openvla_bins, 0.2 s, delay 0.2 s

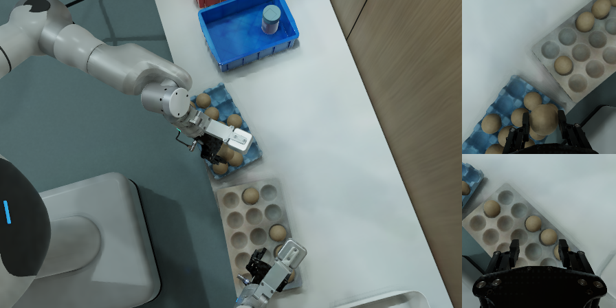R 91 237 1004, 32 -28 91, 83 55 -12, 49. L -16 -7 1105, 45 39 80, -40 89 -21, 39. Camera 1230, 0 -23 -97

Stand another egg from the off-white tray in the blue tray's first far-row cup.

128 128 128 128 128 128 180 122 86 149 128 126 118 118
